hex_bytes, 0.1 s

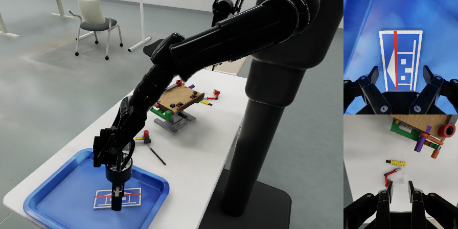R 174 472 988, -10 99 12, -91 -14 40, 32. L -164 667 450, -13 99 -1, 8 1 -100, 85. Camera 677, 0 60 80, 100 -1 0

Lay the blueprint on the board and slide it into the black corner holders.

800800800800800800A3F7EF7FF7F4800800800817
